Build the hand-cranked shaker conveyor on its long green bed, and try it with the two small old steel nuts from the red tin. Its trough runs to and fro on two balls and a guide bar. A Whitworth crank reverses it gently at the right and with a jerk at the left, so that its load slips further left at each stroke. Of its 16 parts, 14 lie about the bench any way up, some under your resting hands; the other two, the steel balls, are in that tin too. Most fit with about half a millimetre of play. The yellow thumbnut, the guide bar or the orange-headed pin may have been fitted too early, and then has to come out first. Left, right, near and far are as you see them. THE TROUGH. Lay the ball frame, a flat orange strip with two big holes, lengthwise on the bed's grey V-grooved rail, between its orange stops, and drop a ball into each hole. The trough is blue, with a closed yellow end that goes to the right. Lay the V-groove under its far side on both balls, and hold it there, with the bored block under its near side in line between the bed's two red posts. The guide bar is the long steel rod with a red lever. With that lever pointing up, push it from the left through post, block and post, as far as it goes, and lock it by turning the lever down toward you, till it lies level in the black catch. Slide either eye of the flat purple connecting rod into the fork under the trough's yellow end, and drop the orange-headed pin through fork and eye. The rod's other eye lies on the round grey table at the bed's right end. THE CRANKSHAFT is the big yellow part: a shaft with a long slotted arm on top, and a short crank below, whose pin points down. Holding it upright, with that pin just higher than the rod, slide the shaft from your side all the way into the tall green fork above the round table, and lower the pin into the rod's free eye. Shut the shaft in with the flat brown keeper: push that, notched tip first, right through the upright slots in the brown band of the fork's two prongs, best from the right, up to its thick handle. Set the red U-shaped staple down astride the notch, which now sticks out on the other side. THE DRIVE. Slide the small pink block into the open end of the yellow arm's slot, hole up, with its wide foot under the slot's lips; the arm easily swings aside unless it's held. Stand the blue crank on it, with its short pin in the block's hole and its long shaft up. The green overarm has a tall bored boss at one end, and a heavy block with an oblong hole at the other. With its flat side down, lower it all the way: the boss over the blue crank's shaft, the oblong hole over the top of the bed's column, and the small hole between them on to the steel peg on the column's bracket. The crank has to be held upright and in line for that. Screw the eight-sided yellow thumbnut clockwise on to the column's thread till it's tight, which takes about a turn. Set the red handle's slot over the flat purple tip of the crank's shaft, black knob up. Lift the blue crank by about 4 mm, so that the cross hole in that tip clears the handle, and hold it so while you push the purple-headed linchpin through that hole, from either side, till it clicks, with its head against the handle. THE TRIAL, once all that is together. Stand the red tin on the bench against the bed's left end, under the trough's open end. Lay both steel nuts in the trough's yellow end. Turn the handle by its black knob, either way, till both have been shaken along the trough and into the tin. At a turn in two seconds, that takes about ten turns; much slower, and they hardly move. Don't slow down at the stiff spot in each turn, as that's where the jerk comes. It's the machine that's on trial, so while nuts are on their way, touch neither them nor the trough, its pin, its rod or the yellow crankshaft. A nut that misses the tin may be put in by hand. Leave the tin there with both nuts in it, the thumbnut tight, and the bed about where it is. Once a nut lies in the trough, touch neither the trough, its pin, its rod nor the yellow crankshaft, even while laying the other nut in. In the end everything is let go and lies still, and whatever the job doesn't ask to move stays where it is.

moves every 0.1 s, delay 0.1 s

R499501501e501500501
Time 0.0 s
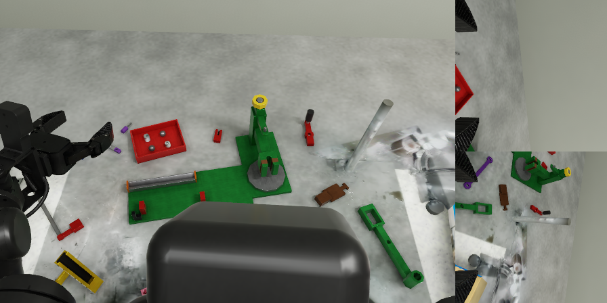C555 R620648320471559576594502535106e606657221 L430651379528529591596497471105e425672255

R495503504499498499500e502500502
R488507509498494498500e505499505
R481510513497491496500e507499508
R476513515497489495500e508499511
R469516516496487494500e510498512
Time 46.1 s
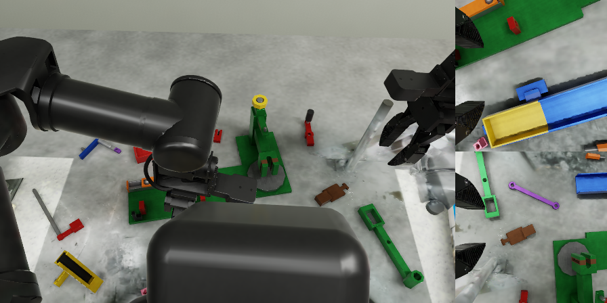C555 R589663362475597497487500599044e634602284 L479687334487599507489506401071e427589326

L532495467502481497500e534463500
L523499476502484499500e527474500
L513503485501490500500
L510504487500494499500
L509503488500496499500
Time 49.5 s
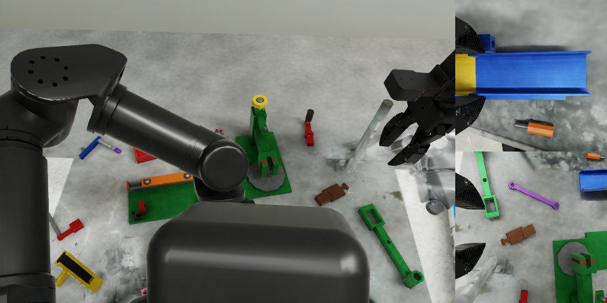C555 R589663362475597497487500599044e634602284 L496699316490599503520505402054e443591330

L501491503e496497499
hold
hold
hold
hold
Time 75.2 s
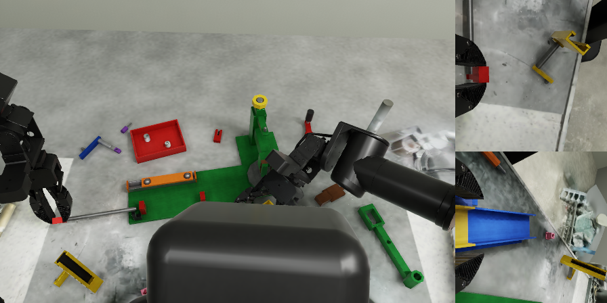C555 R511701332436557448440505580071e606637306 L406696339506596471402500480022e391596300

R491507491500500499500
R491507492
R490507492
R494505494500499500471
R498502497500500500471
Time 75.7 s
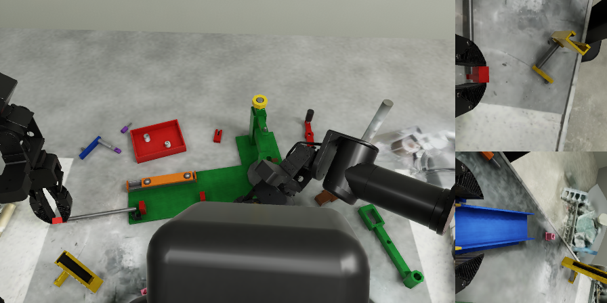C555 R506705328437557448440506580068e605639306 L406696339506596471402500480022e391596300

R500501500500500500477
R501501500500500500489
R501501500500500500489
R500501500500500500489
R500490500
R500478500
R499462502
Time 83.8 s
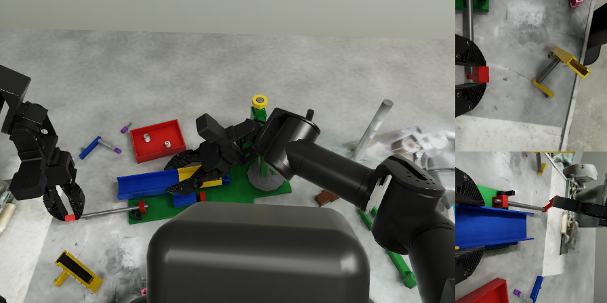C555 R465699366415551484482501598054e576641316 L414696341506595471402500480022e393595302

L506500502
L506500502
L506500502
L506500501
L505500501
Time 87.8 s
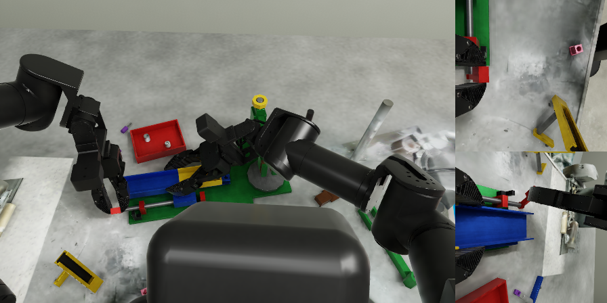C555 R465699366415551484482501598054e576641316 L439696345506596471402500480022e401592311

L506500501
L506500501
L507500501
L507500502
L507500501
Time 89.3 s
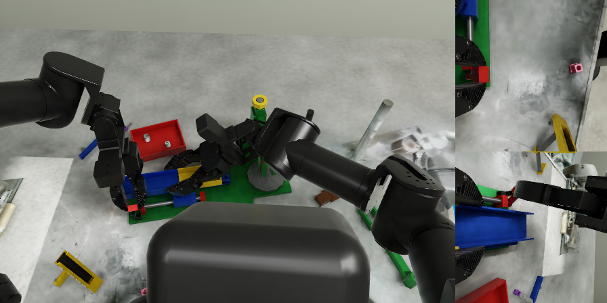C555 R465699366415551484482501598054e576641316 L448696347506595471402500480022e405591314

L506500501
L504500501
hold
hold
hold
R500500500500500500521 L501501498508500501507
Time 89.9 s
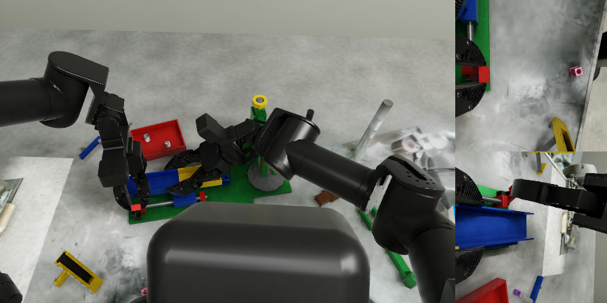C555 R465699366415551484482501598054e576641316 L450696348505596471402500481022e405591313

R500500500500500500521 L501502495515500503500
R505497501500500500517 L502502495514500502500
R510494502500500500507 L502501495511500502500
R514492503 L501501495510500502500
R511493502 L501501496508500501500
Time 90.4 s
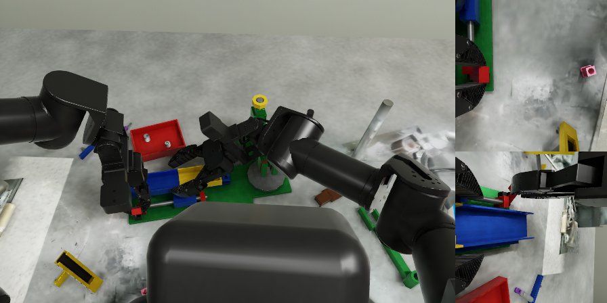C555 R468697366415551484482501598073e578641316 L450697346501600493402500481022e397589306

R507491501 L501501496507500501500
R505488500 L501501497507500501500
R505485501 L501501497506500501500
R505485501 L501501497506500501500
R504485501 L501501497506500501500
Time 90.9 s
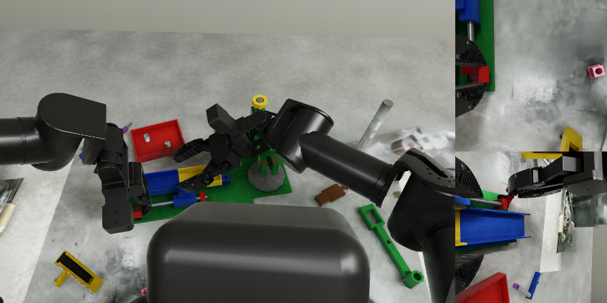C555 R471692367415551484482501598073e582638317 L450698345499600504402500481022e393589301

R504487500 L501501497505500500500
R502487500 L501501497505500501500
R501487500 L501501497506500501500
R500486499 L501501497506500501500
R501487500 L501501497505500501500
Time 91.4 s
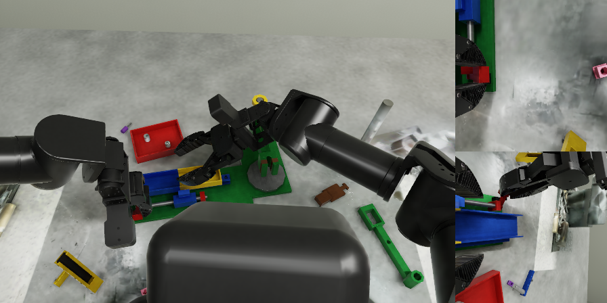C555 R472686367415551484482501598073e585636317 L450699344497599514402500481022e390591297

R501489500 L501501498504500500500
R500490500 L501501498504500500500
R500491500 L501502498504500500500
R500492500 L501501497503500501500
R501496500 L501503497507500502500
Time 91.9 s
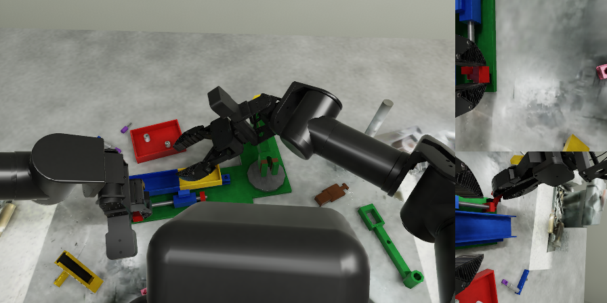C555 R472680367415551484482501598073e586634318 L450699344496597522402500481022e388594294

L501504496512500502500
L502504495511500501500
L501504495510500501500
L501504496509500502500
L501505496509500502500
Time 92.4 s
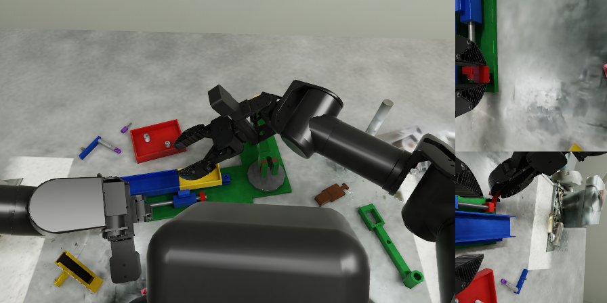C555 R472680367415551484482501598073e587633318 L450700343493592540402500481022e386598292

L501504496507500501500
L501504496506500501500
L501504497506500501500
L501504496506500501500
L501504497505500501500
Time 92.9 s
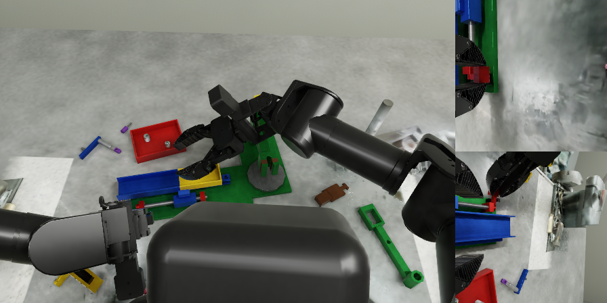C555 R472680367415551484482501598073e587633318 L450702343490585552402500481022e386602293

L501504497505500501500
L501503497505500501500
L501503497
L501503498503500500500
L501503498504500501500
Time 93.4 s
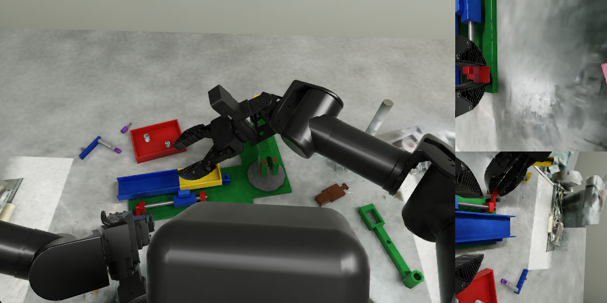C555 R472680367415551484482501598073e587633318 L451703342489580559402501481022e387606295

L501504497505501501500
L501504498505501501500
L501504498505500501500
L501503498505500501500
L501503498504500501500
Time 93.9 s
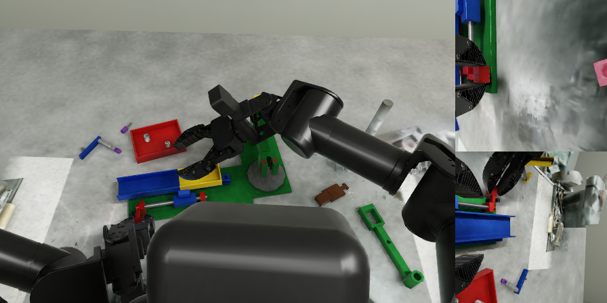C555 R472680367415551484482501598073e587633318 L451704342487574566402501481022e389610297

L501502498
L501502498
L501501498
L501501498
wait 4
L501501499499501500514
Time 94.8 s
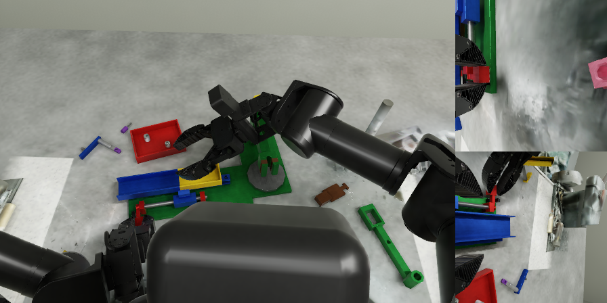C555 R472680367415551484482501598073e587633318 L451704342487572568402500481022e390613298

L501501499499501500513
L499499500500500500510
hold
hold
hold
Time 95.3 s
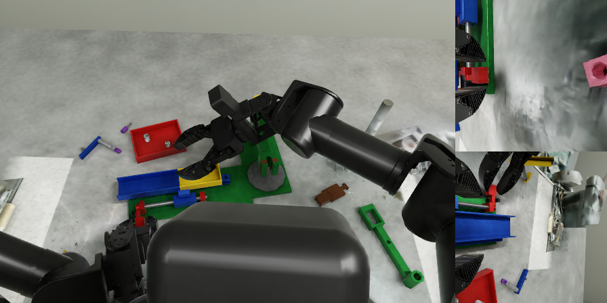C555 R472680367415551484482501598073e587633318 L451704342487572568402500481034e390612297

hold
L501494496
L502489492501499500500
L503482488
L503479484
L503473490
L502471497
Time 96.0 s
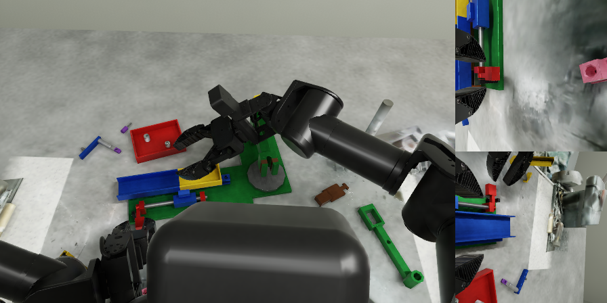C555 R472680367415551484482501598073e587633318 L451696337487572568402500480034e388611294

L501481501
L500493501
hold
hold
hold
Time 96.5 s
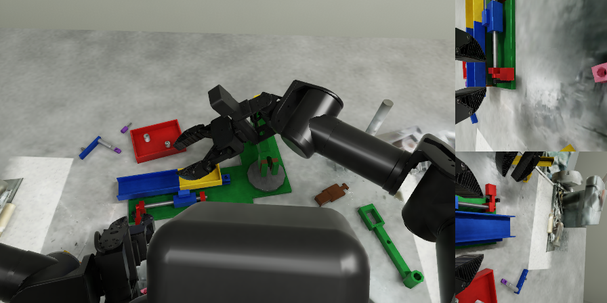C555 R472680367415551484482501598073e587632318 L452690336487572569402501480034e385607291

hold
R499499499e500497501
R499496497501499497500e502489504
R500493493503499494500e504478508
R502491490503499492500e508467510
R510496485503499488500e509458511
R521503484504500484500e511451509
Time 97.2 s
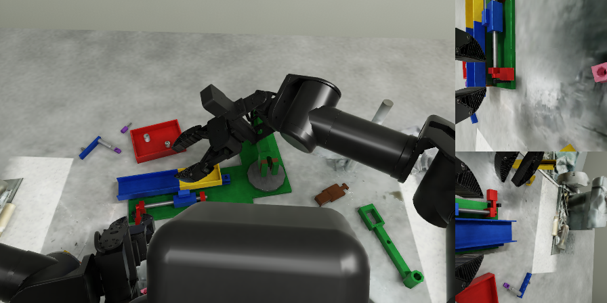C555 R472678363420558484482502598073e589623321 L452690336487572569402501480034e385607291

R533509484504502481500e513446506
R548515485503504478500e514443501
R562518486503506477500e515443496
R571518488502508477500e516445492
R576516488502509477500e515450488
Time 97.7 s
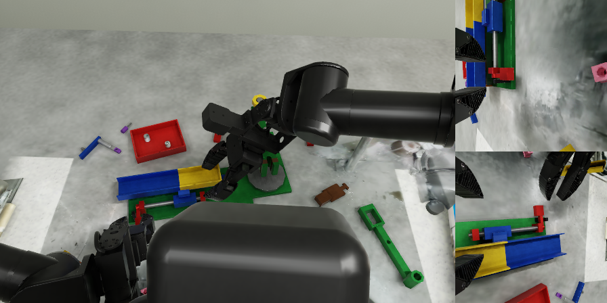C555 R494685355444583492491504600073e596598322 L452690336487572569402501480034e385607291

R574511489502509480500e513456486
R566506489501508483500e512464486
R553503492501507487500e509474488
R531500495501504493500e505484492
R513499498500501497500e502493496
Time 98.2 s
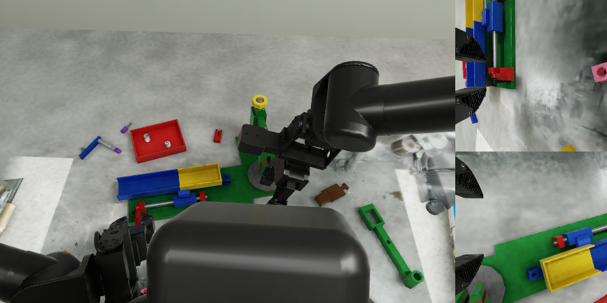C555 R525690348470595498507504600073e601580316 L452690336487572569402501480034e385607291

R503499500
hold
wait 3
R510504498500502498500e501498499
R537514492500506491500e504491495
R568523481500510484500e507485490
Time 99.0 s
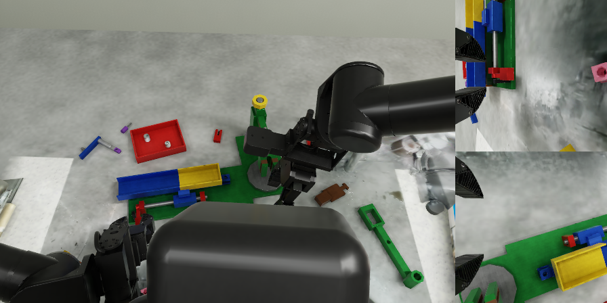C555 R533692347476597500512503599073e603577314 L452690336487572569402501480034e385607291

R586523473499512481500e510482486
R583517471498511482500e510483486
R558509478499508487500e506488490
R525503489500504495500e503494495
R506500496
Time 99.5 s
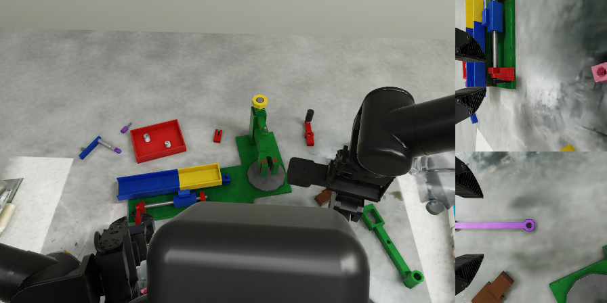C555 R563699336500600500527500596073e605571310 L452690336487572569402501480034e385607291

hold
hold
hold
R498506500500500500460
R496511501500500500460
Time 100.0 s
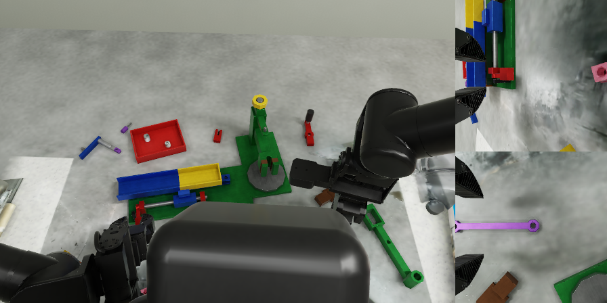C555 R563700336500600501528499596066e605571310 L452690336487572569402501480034e385607291

R495515500499500500463
R495513500499500500481
R496513500500500500492
R497514501
R497516500
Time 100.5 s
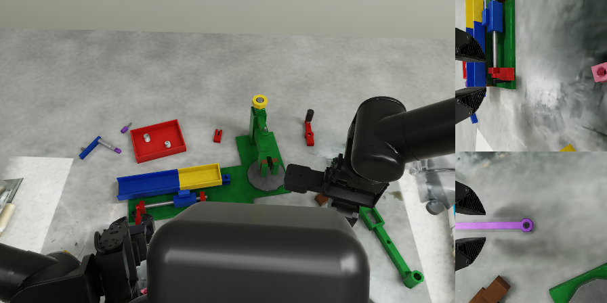C555 R562705336500600500527500596029e603575313 L452690336487572568402501480034e385607291

R498513500
R499513499
R500513500
R500510500
R501505500499500499471
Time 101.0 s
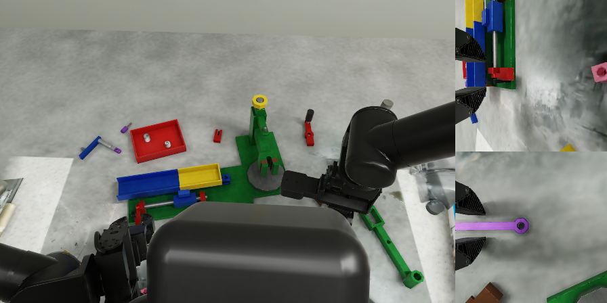C555 R561711336500600500527500596029e602579315 L452690336487572568402501480034e385607291

R500502500500500500471
R500501500500500500480
R500501499500500500490
R500501499500500500490
R500501499500500500490
R500492499
R500484499
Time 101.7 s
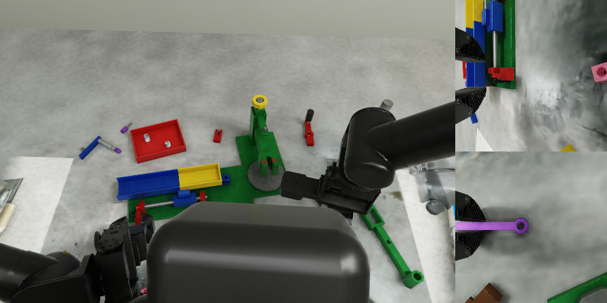C555 R561712336500600500528500596011e602578315 L452690336487572568402501480034e385607291

R499472501
R499466502
R499477503
R499491503
hold
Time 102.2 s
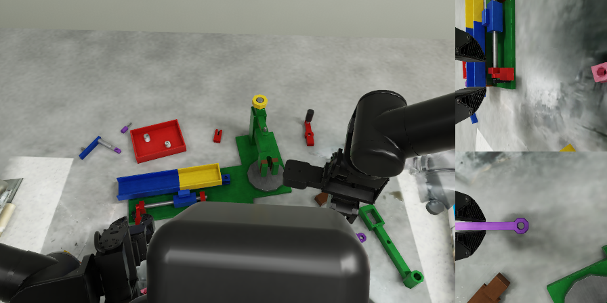C555 R561701337500600500527500596011e603572312 L452690336487572568402501480034e385607291

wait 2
R498499501499499500490e499501501
R494500504499495500490e496504504
R488502511500491499490e492508509
R481502514499487499490e488513513
R474502519499485499490e485518515
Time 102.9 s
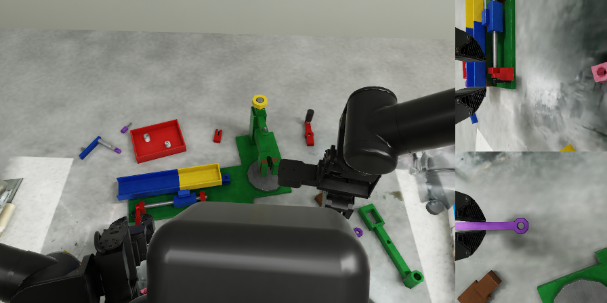C555 R558701339501600499518501598011e601574314 L452690336487572568402501480034e385607291

R468501522499485498490e482522517
R463499524500485498490e480525517
R458497525500487500490e479527516
R456495524500490500490e479529514
R456493523501493501490e479531513
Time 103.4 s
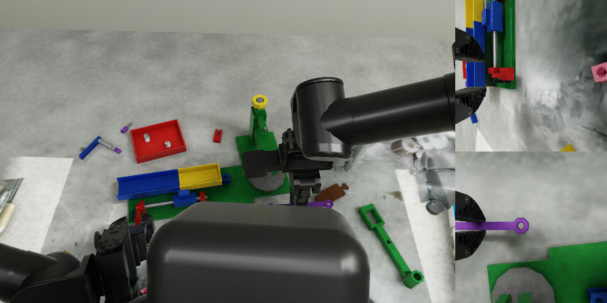C555 R541699353506600500491501600011e591587322 L452690336487572568402501480034e385607291

R456492519501496502490e480530510
R460491516e481529508
R464492513499501503490e483526506
R471493509499502504490e488522504
R480495506499503503490e492517502
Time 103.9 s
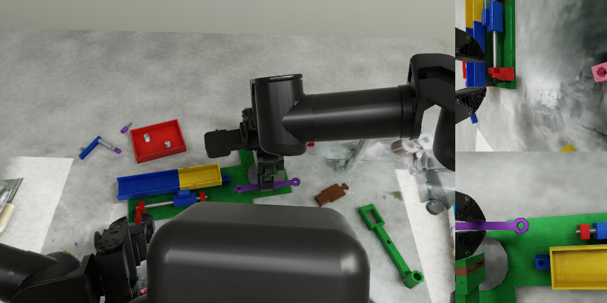C555 R524695362503600501487500599011e583598326 L452690336487572568402501480034e385607291

R487497502499502502490e494511501
R494500501e497505501
hold
hold
hold
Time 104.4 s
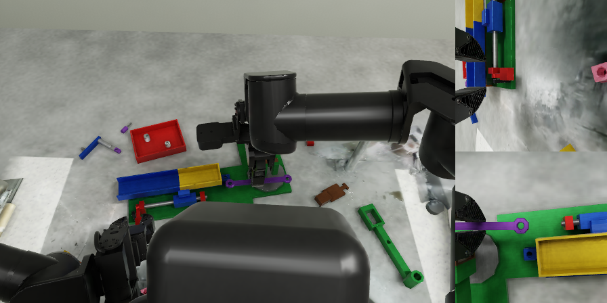C555 R520693363501600500490500599011e581602327 L452690336487572568402501480034e385607291

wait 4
R500505501
R500510502
R500513502
R500512502
R500508501
R500507501
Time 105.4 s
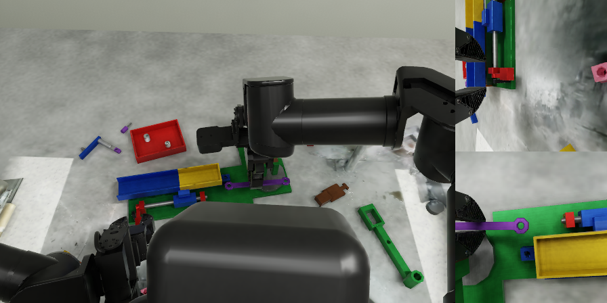C555 R519698364501600500490500599011e580605327 L452690336487572568402501480034e385607291

R500508502
R501508501
R501507501
R500507501
R500507501
